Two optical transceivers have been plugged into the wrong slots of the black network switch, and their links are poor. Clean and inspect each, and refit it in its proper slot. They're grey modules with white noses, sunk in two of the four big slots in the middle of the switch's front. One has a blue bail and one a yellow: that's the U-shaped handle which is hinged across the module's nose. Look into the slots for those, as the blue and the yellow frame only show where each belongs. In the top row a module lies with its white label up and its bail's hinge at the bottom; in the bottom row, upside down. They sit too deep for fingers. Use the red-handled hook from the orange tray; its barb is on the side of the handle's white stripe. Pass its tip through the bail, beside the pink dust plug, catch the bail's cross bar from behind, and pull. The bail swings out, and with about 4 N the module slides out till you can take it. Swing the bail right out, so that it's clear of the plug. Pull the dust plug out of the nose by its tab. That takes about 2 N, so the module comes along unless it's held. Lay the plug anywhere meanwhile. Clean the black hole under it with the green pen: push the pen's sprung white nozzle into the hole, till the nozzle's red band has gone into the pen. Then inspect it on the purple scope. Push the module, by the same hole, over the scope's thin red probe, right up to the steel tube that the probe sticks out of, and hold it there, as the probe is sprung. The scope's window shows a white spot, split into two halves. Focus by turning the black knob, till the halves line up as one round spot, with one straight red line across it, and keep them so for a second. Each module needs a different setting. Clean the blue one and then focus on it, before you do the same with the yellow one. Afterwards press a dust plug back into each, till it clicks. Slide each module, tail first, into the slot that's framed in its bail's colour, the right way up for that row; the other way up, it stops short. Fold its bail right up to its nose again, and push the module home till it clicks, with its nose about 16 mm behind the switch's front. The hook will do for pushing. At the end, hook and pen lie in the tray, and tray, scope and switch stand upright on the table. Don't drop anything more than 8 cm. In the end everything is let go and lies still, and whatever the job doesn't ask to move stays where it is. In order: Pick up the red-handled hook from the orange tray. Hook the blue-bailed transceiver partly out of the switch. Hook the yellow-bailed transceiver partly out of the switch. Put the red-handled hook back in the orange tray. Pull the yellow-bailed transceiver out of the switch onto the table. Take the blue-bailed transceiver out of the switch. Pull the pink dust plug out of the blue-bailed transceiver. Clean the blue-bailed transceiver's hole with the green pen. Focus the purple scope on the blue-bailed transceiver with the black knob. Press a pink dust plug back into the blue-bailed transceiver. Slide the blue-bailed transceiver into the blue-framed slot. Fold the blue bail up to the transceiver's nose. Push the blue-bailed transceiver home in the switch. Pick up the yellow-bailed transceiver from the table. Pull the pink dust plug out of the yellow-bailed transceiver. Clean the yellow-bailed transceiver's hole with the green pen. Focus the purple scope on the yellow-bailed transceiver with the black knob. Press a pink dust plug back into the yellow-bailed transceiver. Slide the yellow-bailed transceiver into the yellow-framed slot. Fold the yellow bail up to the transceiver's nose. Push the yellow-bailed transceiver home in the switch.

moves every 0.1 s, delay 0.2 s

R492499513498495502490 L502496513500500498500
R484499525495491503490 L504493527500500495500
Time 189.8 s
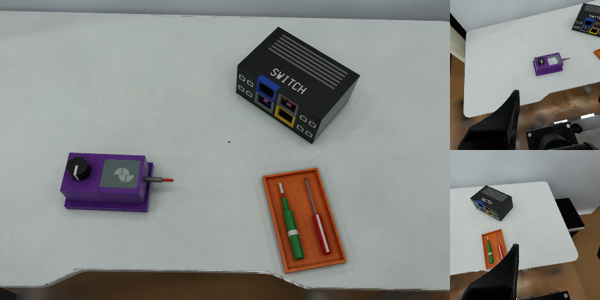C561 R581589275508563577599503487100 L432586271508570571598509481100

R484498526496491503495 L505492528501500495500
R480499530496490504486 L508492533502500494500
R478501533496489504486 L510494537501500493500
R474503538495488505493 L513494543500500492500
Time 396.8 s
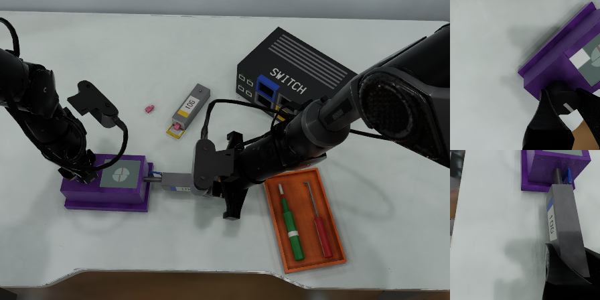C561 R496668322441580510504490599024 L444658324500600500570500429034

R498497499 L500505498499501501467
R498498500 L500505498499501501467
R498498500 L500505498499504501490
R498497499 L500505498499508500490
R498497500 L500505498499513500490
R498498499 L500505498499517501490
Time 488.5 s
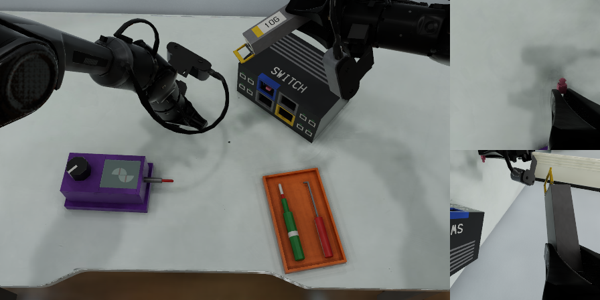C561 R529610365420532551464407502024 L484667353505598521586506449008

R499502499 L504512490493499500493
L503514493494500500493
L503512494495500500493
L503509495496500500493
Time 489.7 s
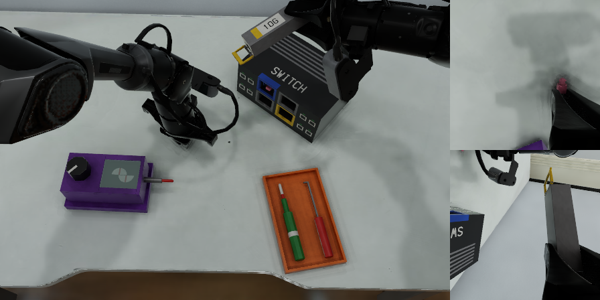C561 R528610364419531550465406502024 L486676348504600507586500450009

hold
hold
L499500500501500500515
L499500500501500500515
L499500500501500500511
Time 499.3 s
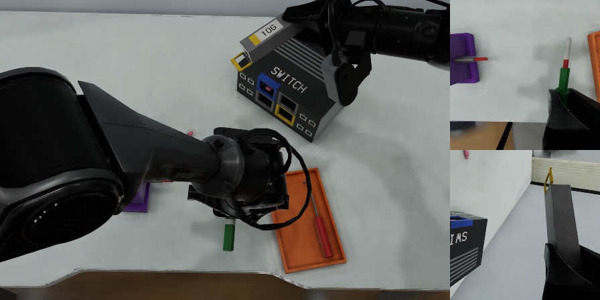C561 R526613361418534546464407505024 L505659309489597523599513490015

R484524462490491498490 L473482495503517503490
R484524460490491497490 L477480496503517503490
R485522462490492497490 L481481497503516502490
R486521461490491497490 L482478498504518502490
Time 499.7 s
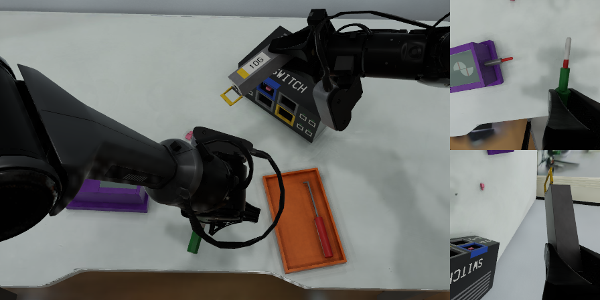C561 R521620350415540535461408510024 L496654307491596527595517472015

R488521461490491497490 L482475498504520503490
R492516471493494498490 L481472498505523503490
R494510481495496499490 L482471499506524504490
R497505489497498500490 L485472501506523504490
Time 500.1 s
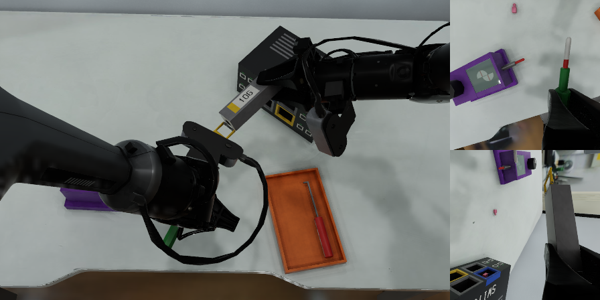C561 R518625340414545524458411515024 L490647306495595532587520454016

R497504492 L489475503506521504490
R498503492 L493482503504515503490
R498504492 L498489505502509502490
R498504492 L502493507501504501490
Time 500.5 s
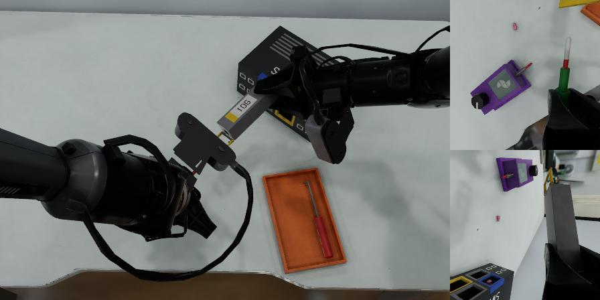C561 R517625339414545523458411515024 L487639306500592538573526437016

R498504492 L504494508
R498504492 L506494508
R498503493 L506496507
R498503494 L504497507
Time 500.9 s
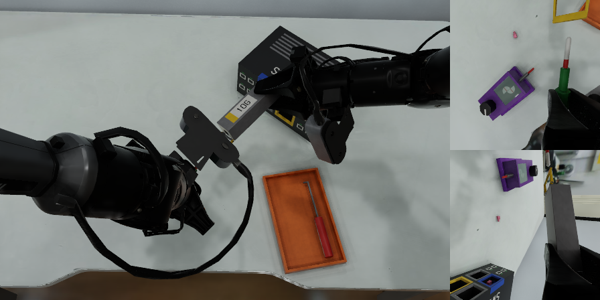C561 R517626339414545523458411516024 L489637308502592539570527434016

R498502496 L502498507
R499502497 L500499505
R499501497 L497500503
R499501497 L495501501499498502490
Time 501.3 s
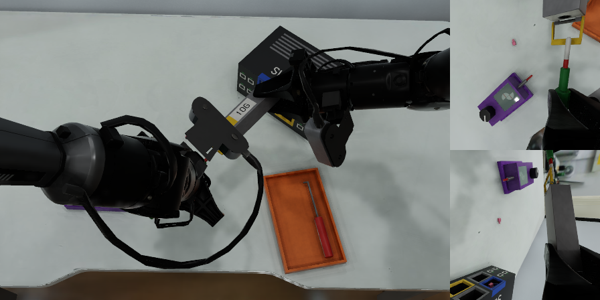C561 R517626338414545522458411516024 L492636310504592539570526434016

R499501497 L494501501499498502490
R499501497 L494501501500498502490
R499501498 L495501501500498502490
R499501498 L495501501
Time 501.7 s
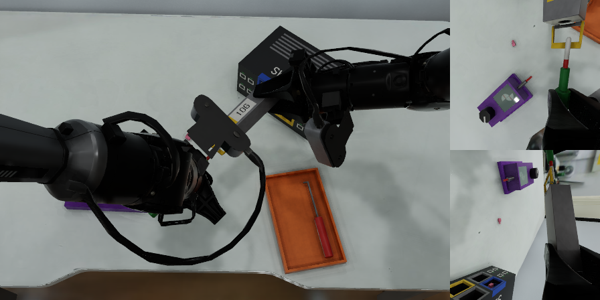C561 R517626338414545522458411516024 L492636310503592539571525434016

L495501501
L495501501
L495501501
L495500501
L495500501
L495500501
L495500501
L498499502500498504490
L500498503499498505490
L503497503499498505490
L503498501499499505490
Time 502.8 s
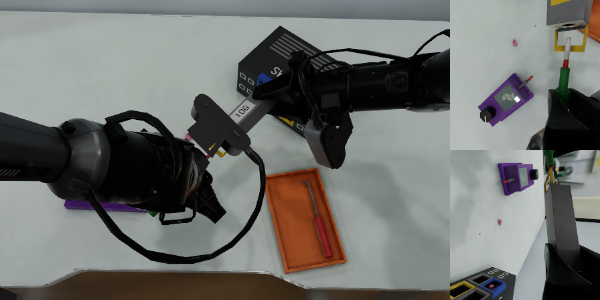C561 R517626338413545522458411517024 L492636312501592539571527435016

L501499499499499504490
L499500497
L499501497
L499501497
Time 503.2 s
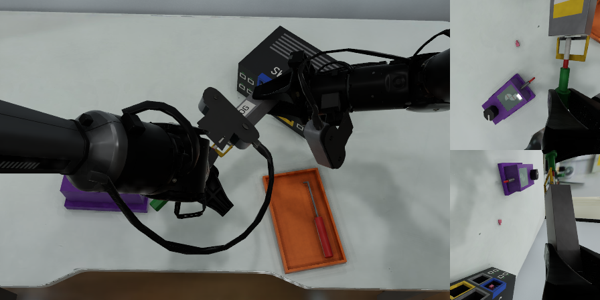C561 R517626338413545522458411516024 L493635313498592539571529436016

L499501497
L499501497
L499501497
L499501497
L499501497
L499501497
L499500498
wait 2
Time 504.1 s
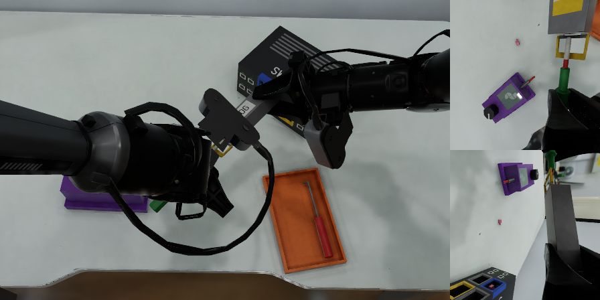C561 R517626338413545522458411516024 L493636312497592539571529436016

hold
hold
L502499502
L504498503
L504497505
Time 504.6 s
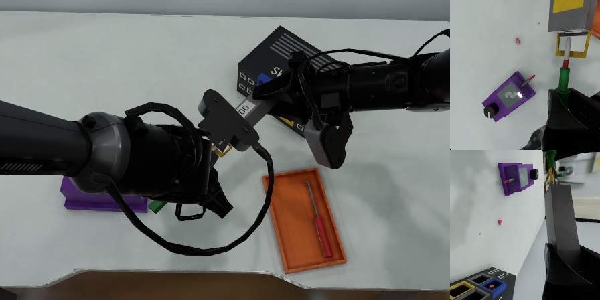C561 R517626338413545522458411516024 L492635312496592538571530436016

L504498506
L505498508
L506498509
L506497510
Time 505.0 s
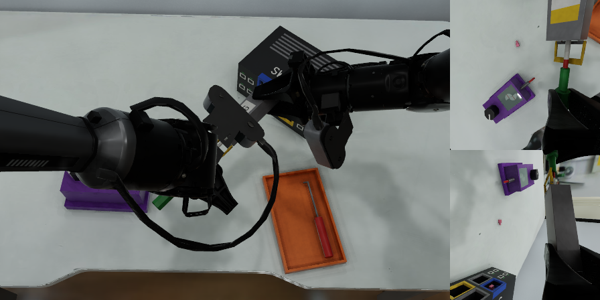C561 R517626337413545522457411516024 L494635314496592538571530436016

L505498509
L505498509
L505498509
L506497509
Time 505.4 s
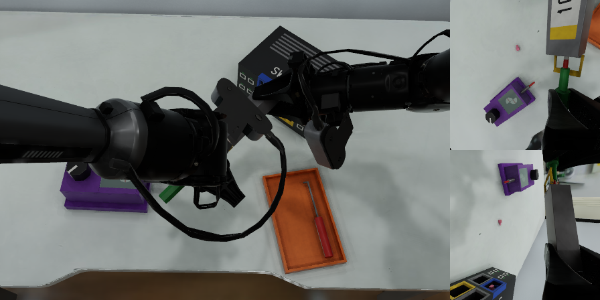C561 R517626337413545522457411516024 L496634315496592538570530436016

L505498509
L504498508
L503498507
L503498507501499497490
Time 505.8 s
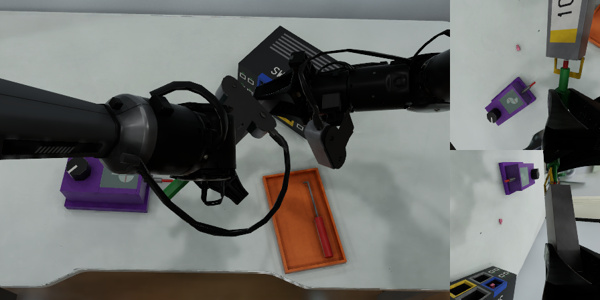C561 R517627338414546522457411517024 L497634316494593537570531435016

L502498506
L502498506
L503498506
L503498506
L503498506
L503498506
L503498506
L503498505
L503498505
L503498504
L502498503
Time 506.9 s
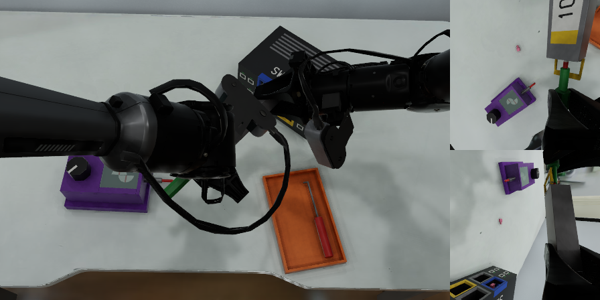C561 R517626338414546522457411517024 L497634316495593537570530436016

L502498503
L502498503
L502498503
L502498503
L502498503
L502498502
L501499502
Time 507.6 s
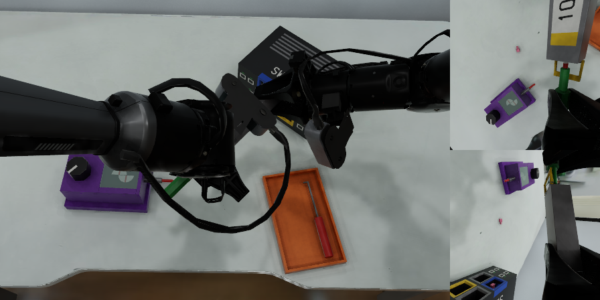C561 R517626338414546522457411517024 L497634317495593537571530436016

L501499502
L501499502
L501499501
L501499501
L501499501
L501499501
L501499501
L501499501
L500499501
L502498503
L504498505
L506497507
L505498506
L503498503
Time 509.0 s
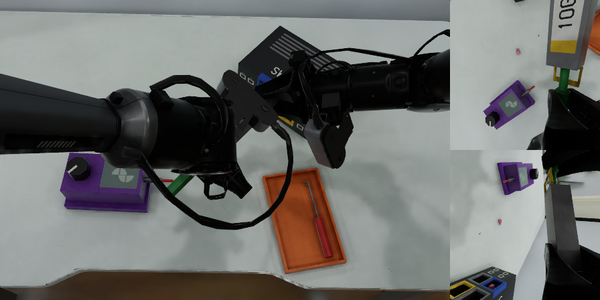C561 R517626338414545523458411517024 L498634318496592538572529437016

L503499502
R500501498 L503499501
L503499501
L503499501
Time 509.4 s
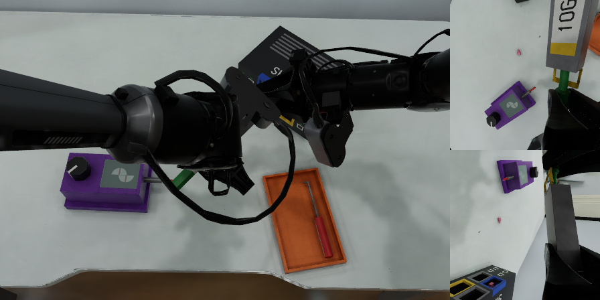C561 R517626339414545523458411517024 L498634318495592538571530437016

L503499502
L503499501
L503499501
L503499501
L503499501
L503499501
L502499501
L502499501
R503499503 L497501495
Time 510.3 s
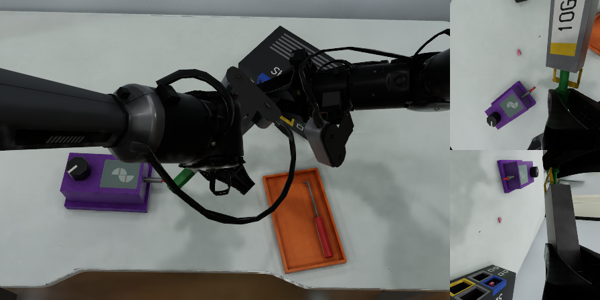C561 R517626339414545523458411517024 L499634319495593538571530436016

R507498507 L493502488501502499490
R509497509 L488504484
R509496510 L484505484
R509496511 L484504485
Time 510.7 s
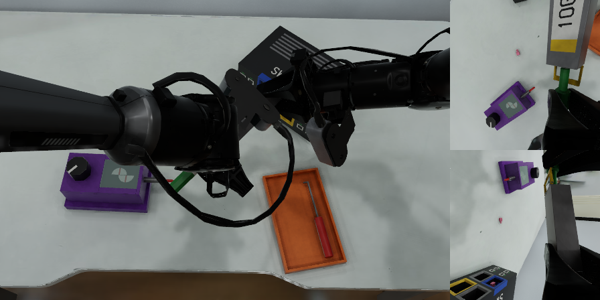C561 R518626339414546521457411517024 L498634317497592538570529435016

R508497512501503500490 L486504488
R510497515502504500490 L484505488499498503490
R511497517502505500490 L482506488498498504490
R512497518503505500490 L480506486498498504490
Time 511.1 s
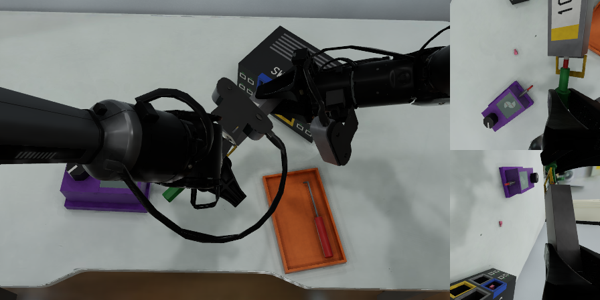C561 R518626337413546518457411517024 L497634315501592540570528435016

R513497519503505499490 L479507485498498504490
R513497520503505499490 L477508485498497505490
R514497522503506499490 L477508485498497506490
R514497522503506499490 L479507487498497506490
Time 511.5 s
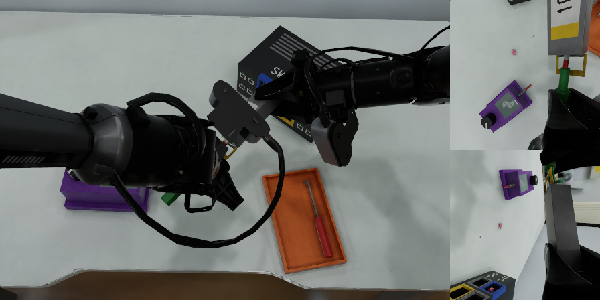C561 R517625337412545516457411516024 L497634314503592540571526434016

R514498521503506499490 L480507489498497506490
R513498520503506499490 L481507490498498506490
R513498520503507499490 L481507490498498506490
R513498520503507499490 L481507490498497506490
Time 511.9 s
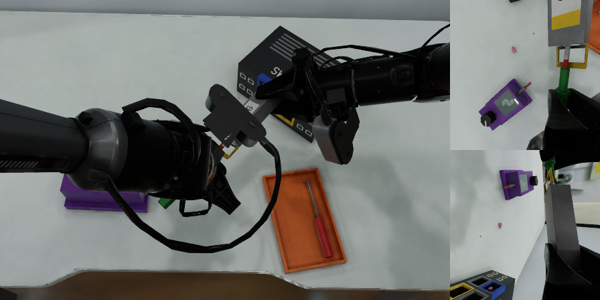C561 R518625337412545516457411516024 L496634313503592540571526434016

R513498520503507499490 L481506490498497506490
R513498520503507499490 L481506490498497506490
R513498520503507499490 L481507490498497506490
R513498520503507499490 L481507490498497506490
R511498518502506499490 L482506490498497506490
R507499514502504499490 L482506491499498506490
R504500509501503499490 L483505491499498505490
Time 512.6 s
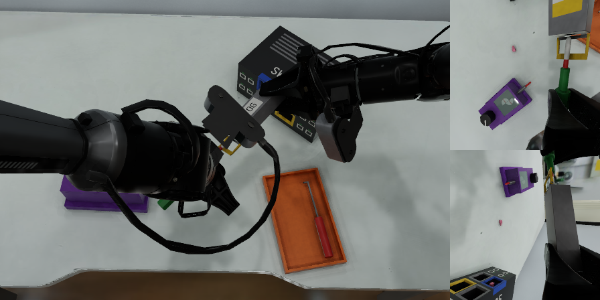C561 R520625339413545519458411516024 L495635313502592539571526435016

R503502507 L483505491499498505490
R503502506 L484505491498498505490
R503502506 L485504492498499505490
R503502506 L486504492498499505490
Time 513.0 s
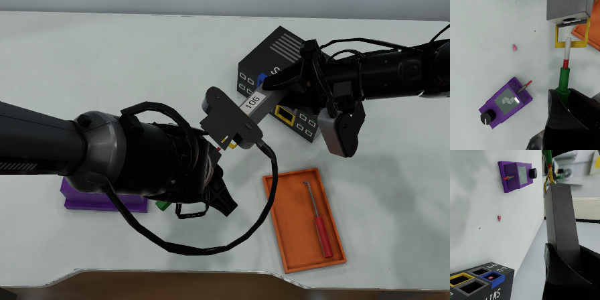C561 R520624340413545519458411516024 L495635313502592540571527435016

R503502505 L485504492498499505490
R503502505 L486504492499498505490
R503502505 L486504492499498505490
R503502505 L486504492498498505490
R503502505 L486504492498498505490
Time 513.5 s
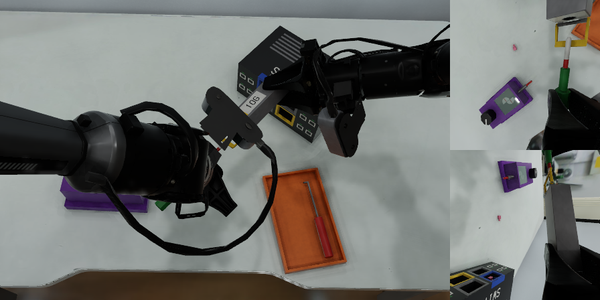C561 R520624340413545520458411516024 L495635313502592540571527435016

R502502505 L486504492498499505490
R501502504 L486504492499498505490
R501501503 L486504492499498505490
L486504492498498505490
L486504492498498505490
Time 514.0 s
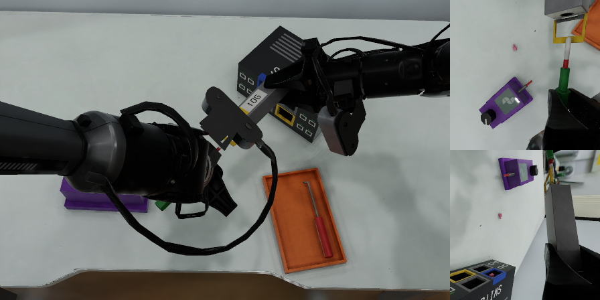C561 R521625341413545521457411516024 L495635313502592540571527435016

L486504492498499505490
L486504492499499505490
L486504492499498505490
L486504492498498505490
L486504492498498505490
L486504492498499505490
L486504492499498505490
L486504492499498505490
L486504492498498505490
L486504492498499505490
L486504492498499505490
L486504492499498505490
L486504492499498505490
L486504492498498505490
L486504492498498505490
L486504492498499505490
L486504492499499505490
L486504492499498505490
L486504492498498505490
L478507483498498505490
L470511475498497505490
R503498515501506502490 L483514482497490502490
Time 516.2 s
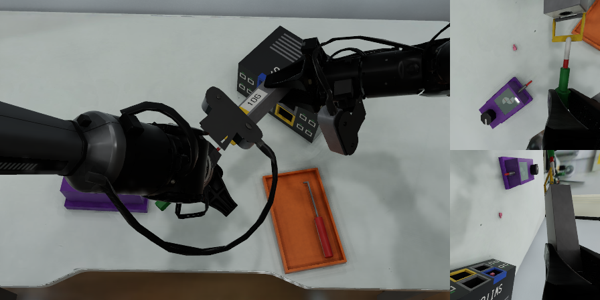C561 R521625342414546521457411517024 L493635312501592539571527435016

R507496529501512504490 L502514494497483500490
R507496528501512503490 L509510498497486499490
R510495532501513504490 L512513498496485500490
R512494535501514504490 L510515498495483501490
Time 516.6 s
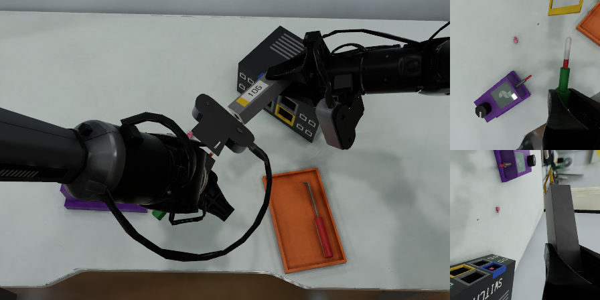C561 R523624349415543531462410521024 L496638312501592538580523444016

R512494534501514504490 L509516497495483502490
R515493536501516505490 L511517496494482501490
R517493538501517506490 L513519495493482501490
R516494535501516505490 L511518493493484501490
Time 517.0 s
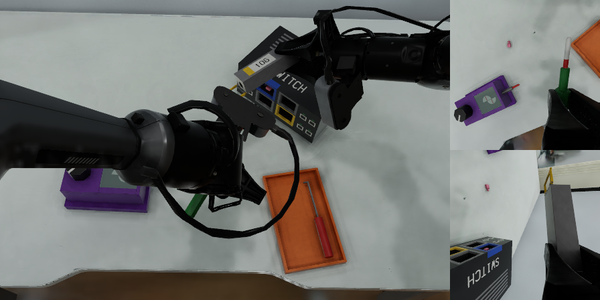C561 R527623359419539543469408525024 L503640315499593536588518456016

R519493536501516505490 L514521491492482501490
R521492536501517505490 L518524490491480500490
R516494526501512504490 L511520488492484501490
R509496514501507502490 L513523485491483501490
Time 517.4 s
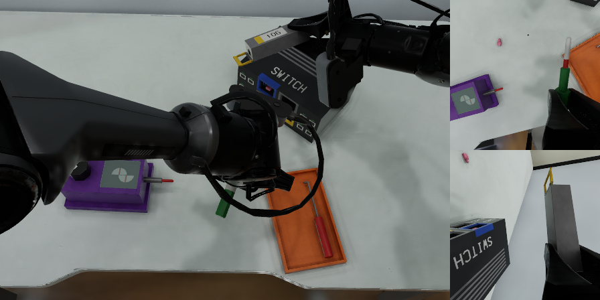C561 R533622370426535558479407530024 L512645317498595531595511472016

R502498505 L516525484490482501490
R499498501 L511521485491486502490
R498498500 L512524481489485501490
R498498500 L516526479488484500490
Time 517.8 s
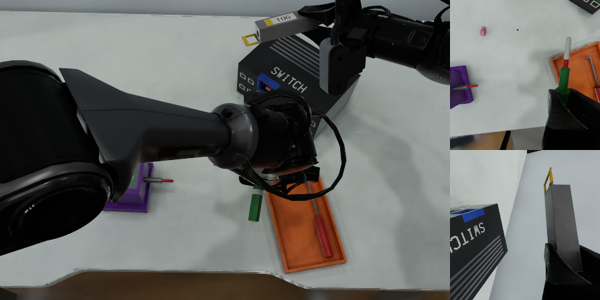C561 R535621374430533563483406531024 L522651317499597524599504489016

R498498500 L512522480490486501490
R498498500 L510522477489487501490
R498498500 L509521477489488502490
R498498500 L509521477489489502490
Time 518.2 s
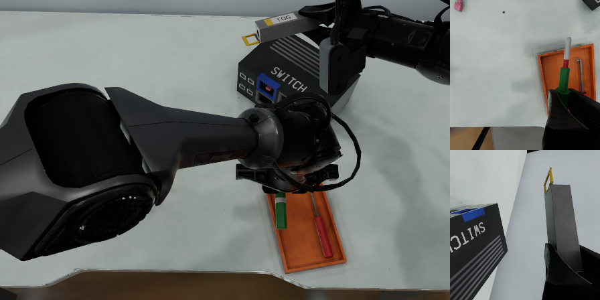C561 R535621374430533563483406531024 L528656316501598517600499502016

R498498500 L506519477490491502490
R499499499 L501518478491493503490
L498517480493496504490
L495516481494497504490
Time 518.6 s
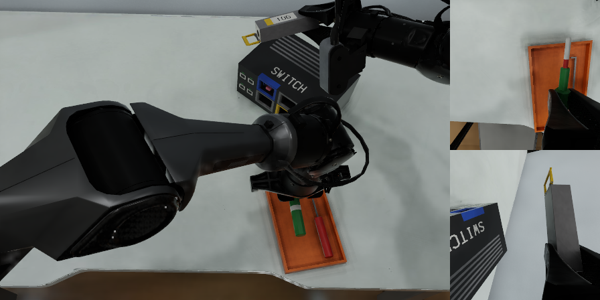C561 R535621374430533563483406530024 L534661314503599511599496513016

L494516482494498505490
L494515482495498504490
L495515482495498504490
L495514482495498504490
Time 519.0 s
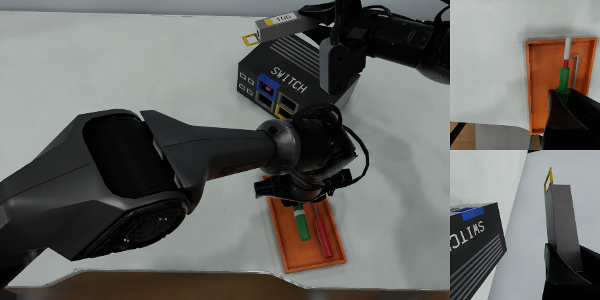C561 R535621374430533563482406530024 L535664314503600509599496515016

L494512483495499504490
L494509483495499504490
L493506484496499504490
L493505484496500504490
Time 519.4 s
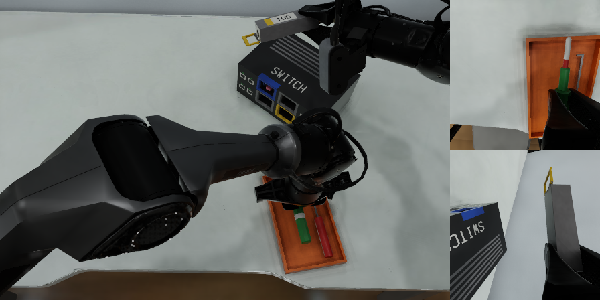C561 R535621374430533563482406530024 L535667313503600508599496517016

L493506484496500504490
L492506484496500504490
L492506484496500504490
L492506484496500504490
L492506484496500505490
L492506484496500505490
L492506484496500504490
L492506484496500504490
L492506484496500504490
